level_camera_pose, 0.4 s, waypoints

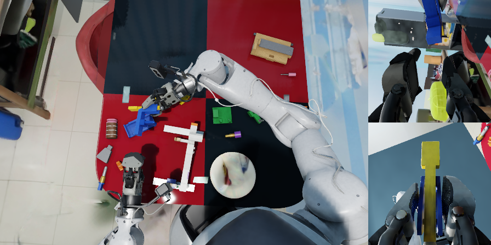R -126 738 218, -87 25 -43, 33 94 -12, 26. L -150 730 60, 6 2 100, 12 99 -2, 24. Camera 994, 0 97 22, 100 0 0
R469685305413525457533594488026 L462682265506502600512599498024

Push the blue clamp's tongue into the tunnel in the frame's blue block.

R469686305412520457531592478000 L463682265506502600512599498024
